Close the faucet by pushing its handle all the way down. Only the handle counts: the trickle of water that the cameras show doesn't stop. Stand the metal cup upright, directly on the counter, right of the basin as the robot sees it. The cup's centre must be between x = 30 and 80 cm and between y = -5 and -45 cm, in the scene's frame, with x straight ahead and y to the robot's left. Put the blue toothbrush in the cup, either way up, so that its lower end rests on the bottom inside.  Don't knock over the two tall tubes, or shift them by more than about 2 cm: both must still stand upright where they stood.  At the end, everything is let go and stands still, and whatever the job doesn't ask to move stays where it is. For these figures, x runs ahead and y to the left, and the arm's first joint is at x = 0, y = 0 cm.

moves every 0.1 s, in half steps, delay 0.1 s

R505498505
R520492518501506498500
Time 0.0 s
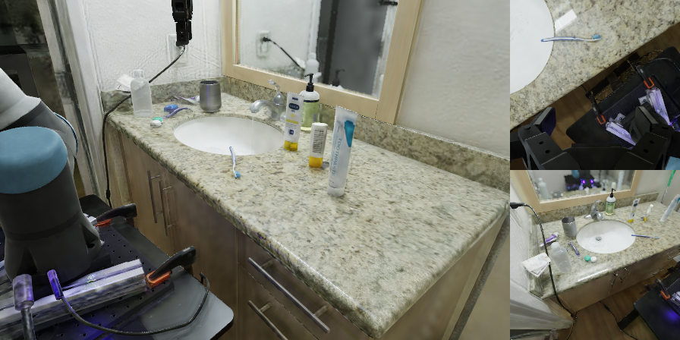C526 R465517427499600499511499401085

R543486539501512498500
R567482564501518496500
R587482591503522497500
R600486613504528495500
R610494636505532495500
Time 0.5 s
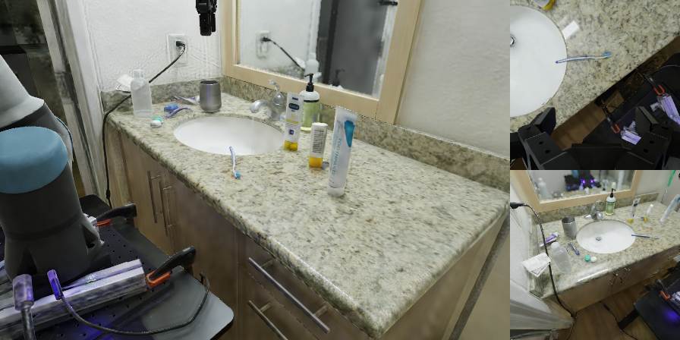C526 R478513440501600501499501400085

R612506658505536495500
R610522678507536496500
R602540692507538496500
R591560704509538498500
R575576708509538498500
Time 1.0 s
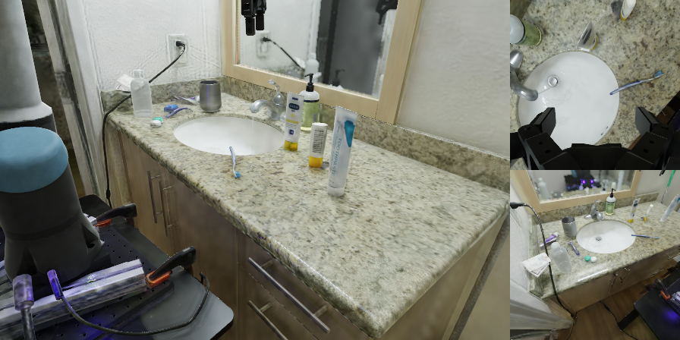C526 R503517478506600505471507404085

R557588705509536498500
R539596696509534498500
R523598679508530500500
R511596655508526502500
R502586627506522502500
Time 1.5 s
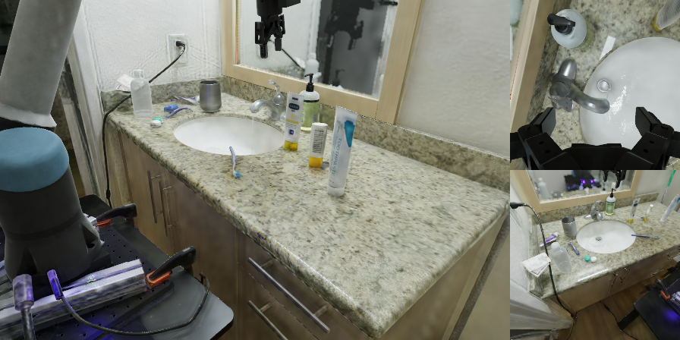C526 R514536522509599510447514416085

R497570595506516502500
R494546559504510501500
R496522524
R498508508
R498506501
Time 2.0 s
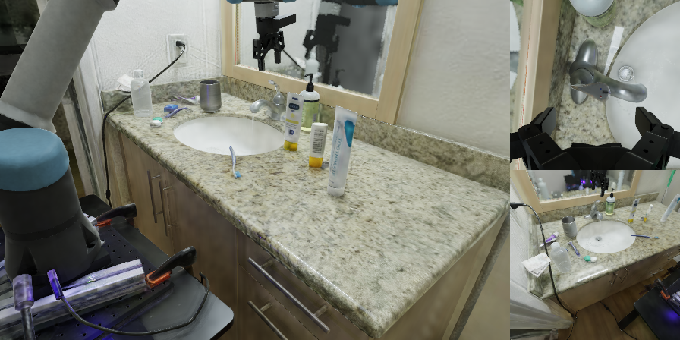C526 R514547538510599513439516422085

R498506501
R498506499
R498504499
R498504499
R498504499
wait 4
R502506501500500500460
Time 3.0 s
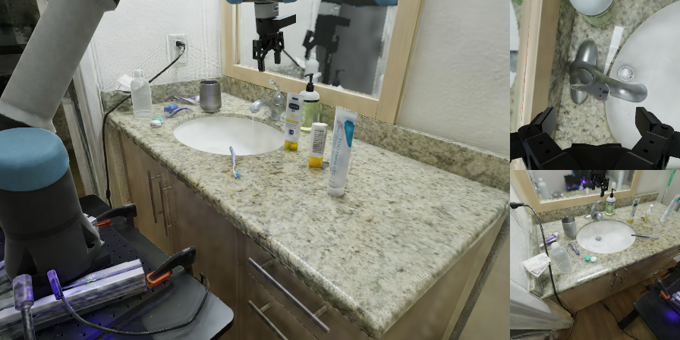C526 R513547538510599513439516422085

R505508504500500500460
R509510505499498502460
R509510505499498502460
R510508503500498500460
R512508503500500500460
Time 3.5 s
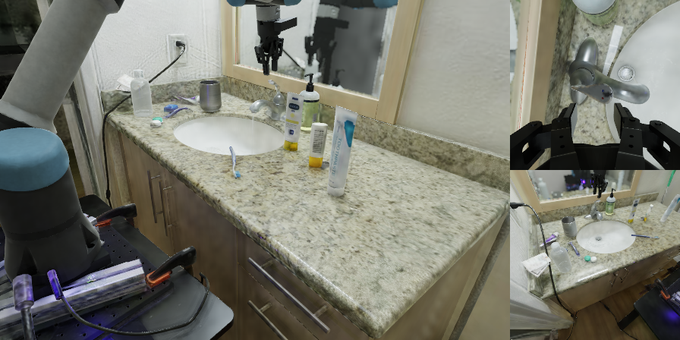C526 R514550539509599512440515422033

R513508504500500500474
R513510504500500500488
R512508503
R513506504
R514506502
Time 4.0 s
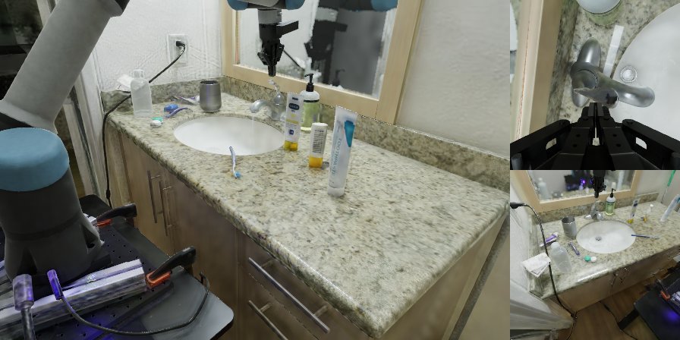C526 R516552540508599512440515422001

R514508502
R514508502
R514508502502498501499
R511506499
R509506496
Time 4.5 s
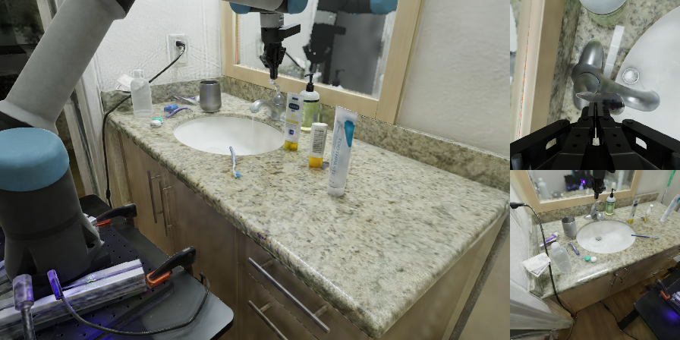C526 R517554541508599513440515421001

R505506491
R501502488
R497502487
R497500487
R497500487
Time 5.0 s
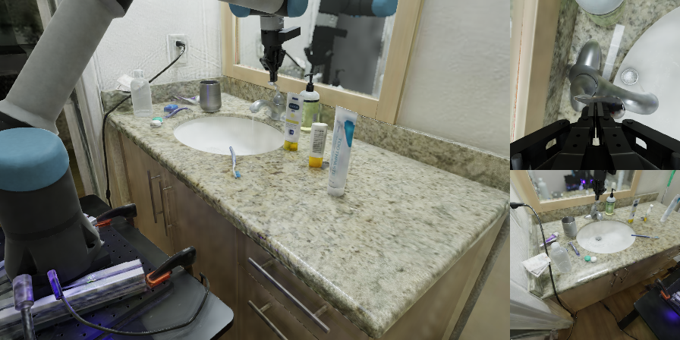C526 R517556539508599513441515421001

R495502486
R495502486
R495502486
R497502487
R497502487
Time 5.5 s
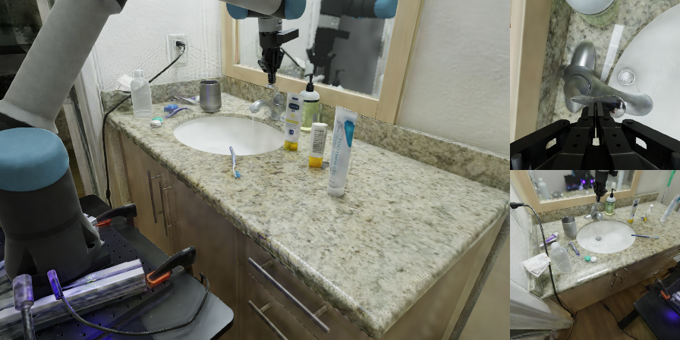C526 R516557537508599513440515421001

R497502487
R497502487
R497502487
R497502487
R499500489
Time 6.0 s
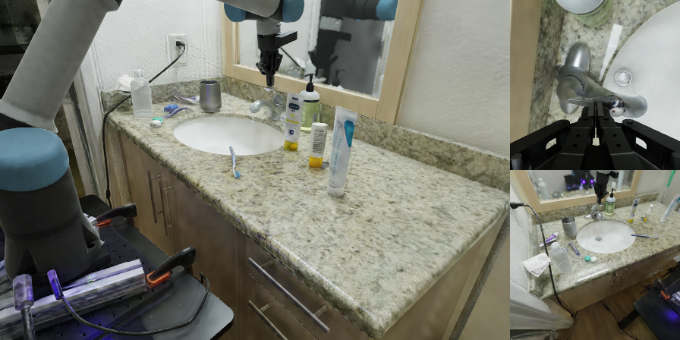C526 R514559535508599513441515421001

R501498490
R500498492
R500498492
R500498492
R501500490
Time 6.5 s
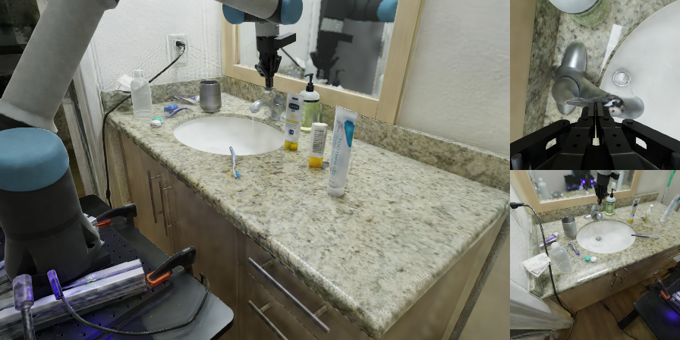C526 R513560534508599513441515421001

R501500490
R501502490
R501504490
R499504489
R499506489
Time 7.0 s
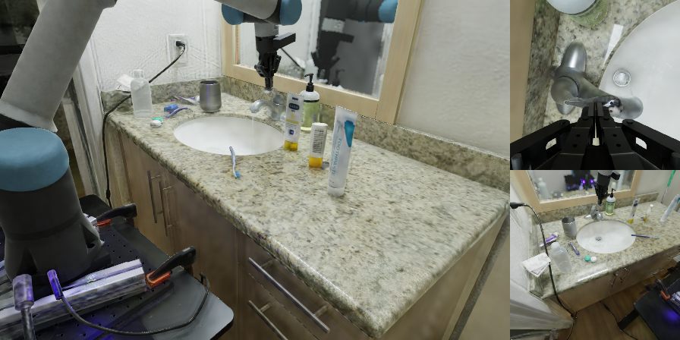C526 R513560533509599514441516421001

R499508489
R500500500500500500499
hold
hold
R501504496
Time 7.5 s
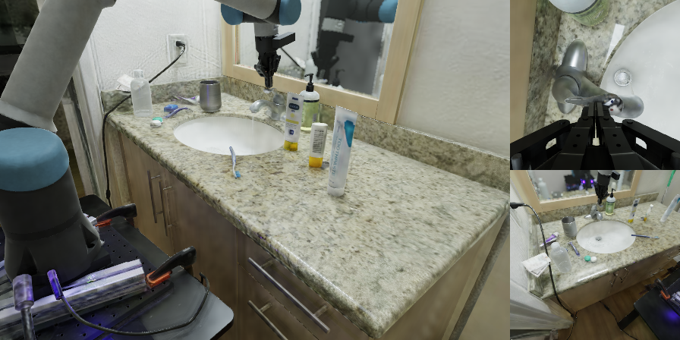C526 R513560534509599515441517421001

R496482499500500500537
R491460502500500500537
R470434512500500500535
R452422522500500500523
R462440518501500498511
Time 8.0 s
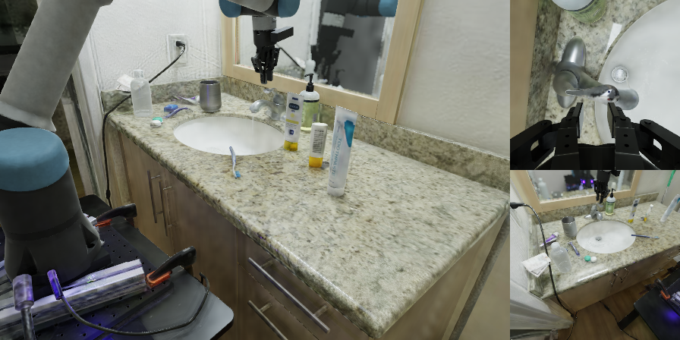C526 R510554534508599514441516421032

R485466508
R501486502
R501486502
R501486502
R500490500
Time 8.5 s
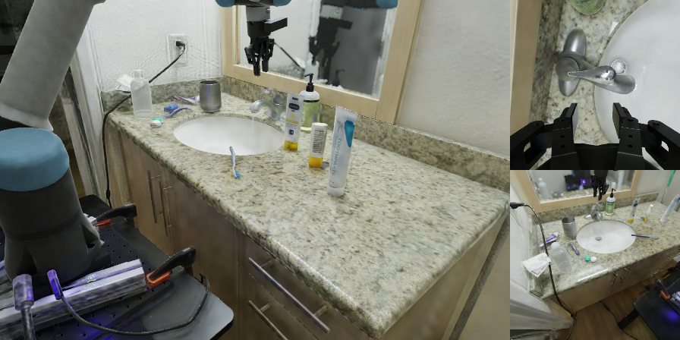C526 R506549536508599513441516421038

R500494500
R500496500
hold
hold
R477504514499502502500
R415518551493504509500
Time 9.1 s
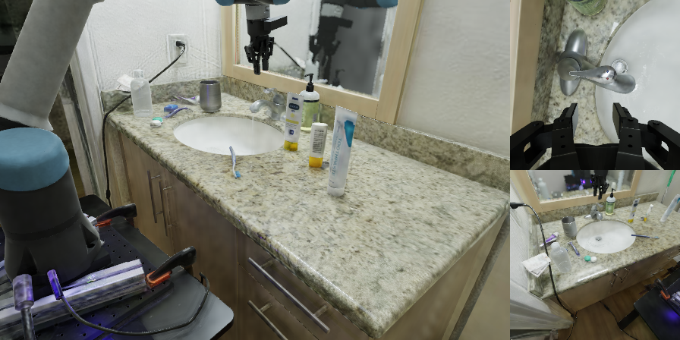C526 R506548536509599514441516421038

R334538591487510515500
R268556610480512519500
R244562601476514518500
R263556575475512514500
R332542545481508507500
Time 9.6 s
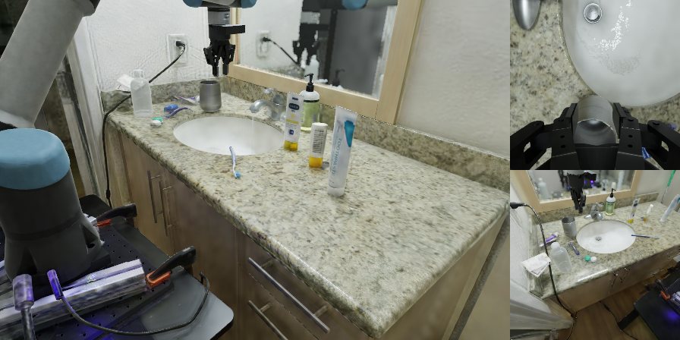C526 R464556555498600502434500425038

R420526517491504504500
R481514503
R501510498
R501510498
R501510498
R501508498
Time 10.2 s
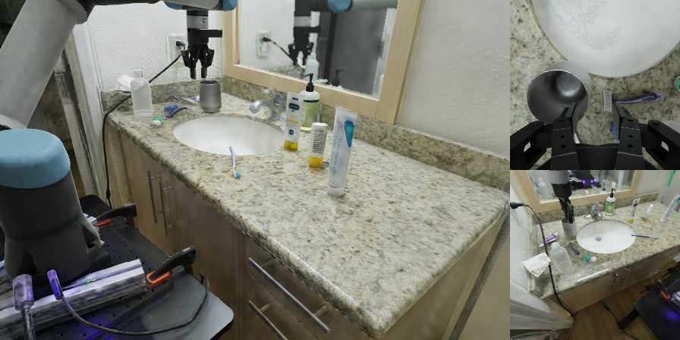C526 R449559559496600497432495427038

R500506500
R502506501
R502504501
hold
hold
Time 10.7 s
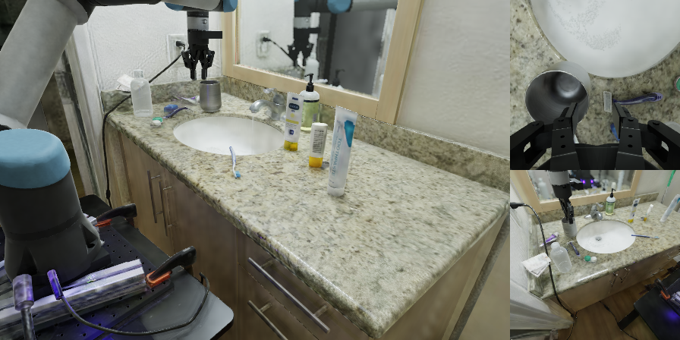C526 R449560559496600496432494427038

hold
R504508499
R508516500
R510520501
R510518501
R508514500
R504516499
R502516501
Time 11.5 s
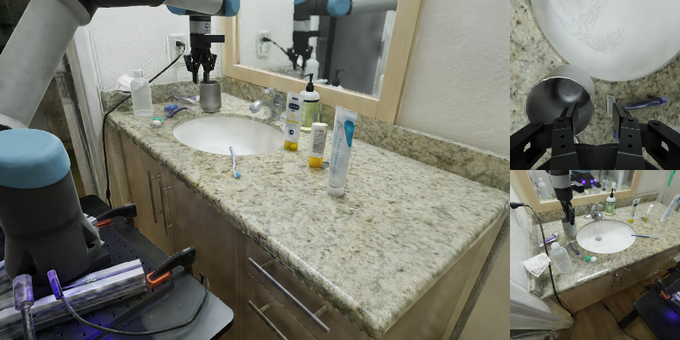C526 R451564559496600496432494427038

R500518500
R500514500
R501514498
R500512500
R500512500
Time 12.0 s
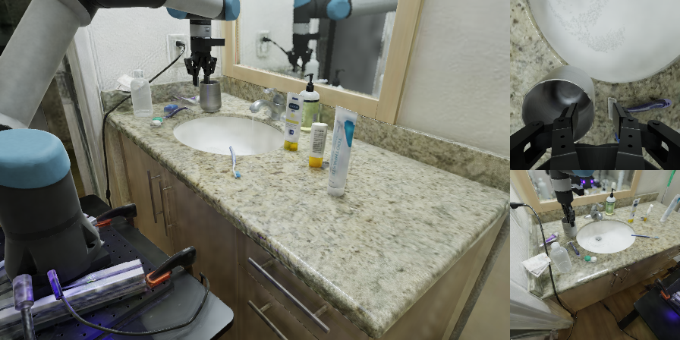C526 R451566559496600496432494427038

R500512500
R500510500
R500510500
R500508500
R500508500
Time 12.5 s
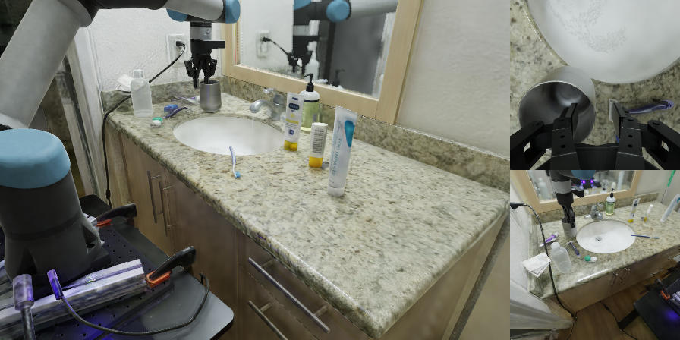C526 R451568559496600496432494427038

R500508500
R500510500
R500510500
R500508500
R501508498
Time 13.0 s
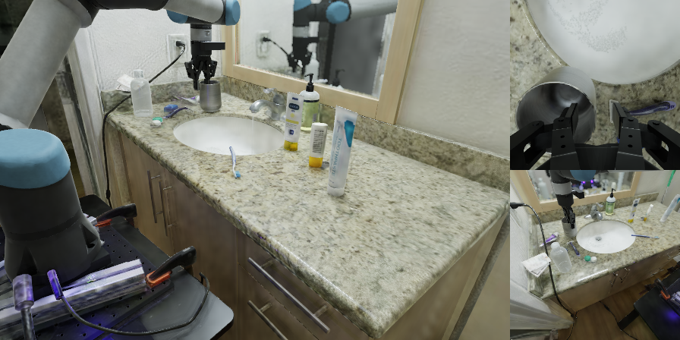C526 R451569559496600496432494427038

R501508498
R501510498
R500506500
R500504500500500500462
R500504500500500500462
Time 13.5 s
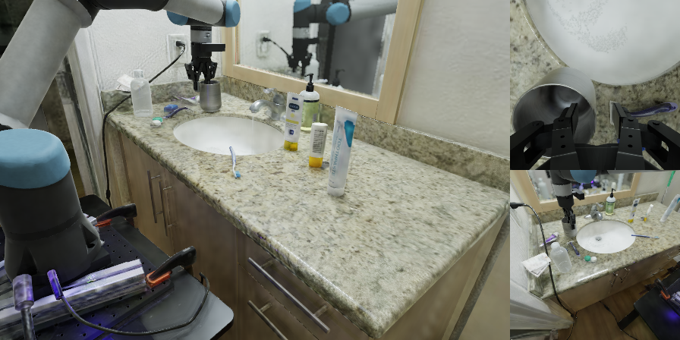C526 R451571559496600496432494427037

R500502500500500500464
R500502500500500500479
R500500500500500500494
R500502500500500500494
R500484500500500500494
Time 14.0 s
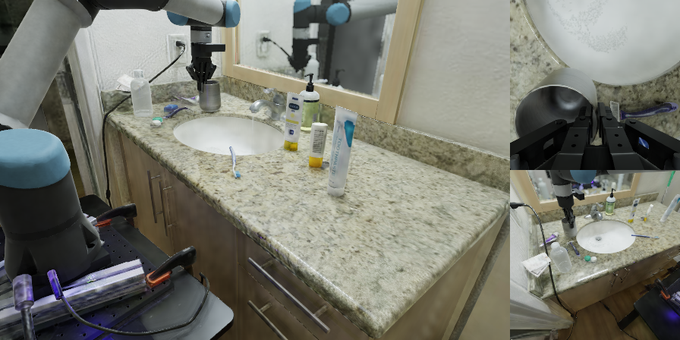C526 R451571559496600496432494427005

R500464500
R495442486
R493426473
R488418453
R487416442
R491442458
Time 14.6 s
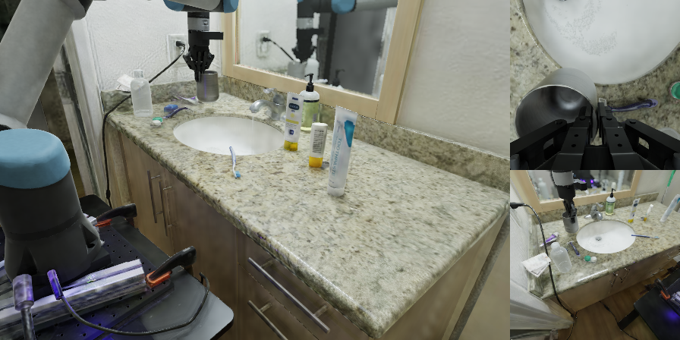C526 R449559554496600495432494427005

R497468481
R500488500
R500490500
R502488501
R500490500
R500492500
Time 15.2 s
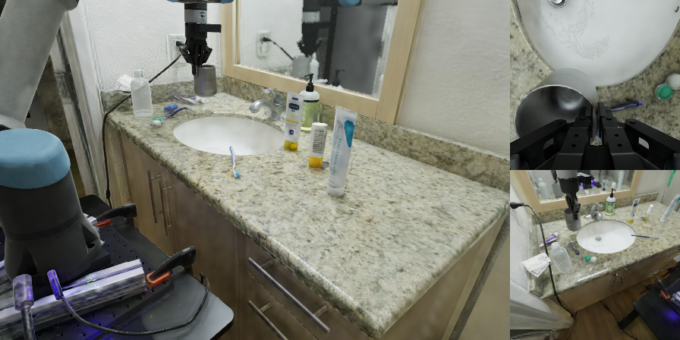C526 R449554550496600496432494427005

R500494500
R500496500
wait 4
R514492487501502498495
R551474452500512500495
R599450399500524500495
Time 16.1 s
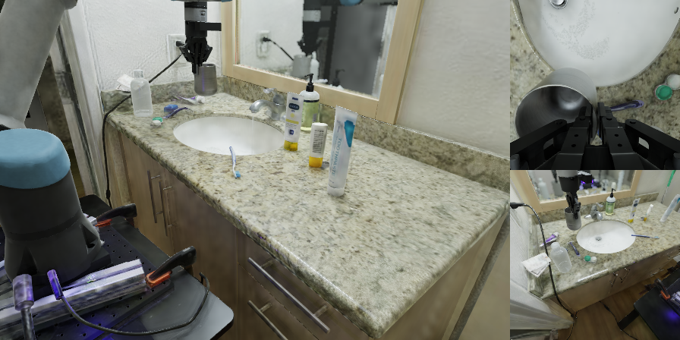C526 R450553548496600496431495428005

R637434341500538500495
R649426292498546499495
R640430257498552499495
R614440239500554500495
R583458239500554500495
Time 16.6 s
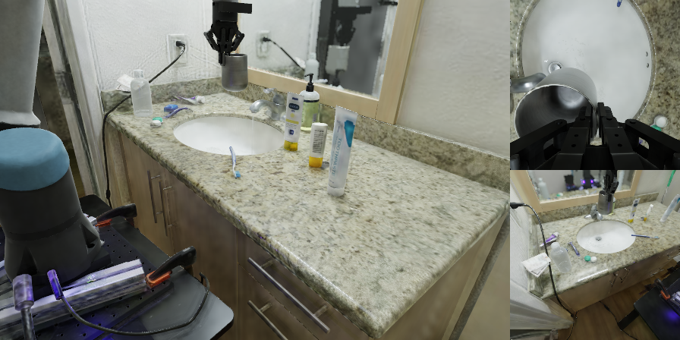C526 R479538508495600497412495453005

R548476258500550500495
R522490294499544502495
R503502341500534500495
R498504402500522500495
R498506456500510500495
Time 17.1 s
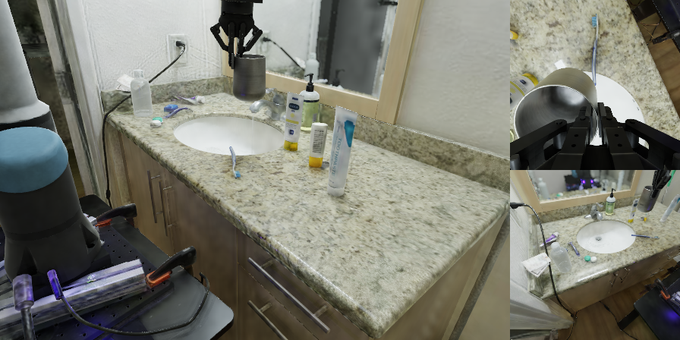C526 R487533461495600499401495485005

R501504490
R499506498
R498506499
R498506499
hold
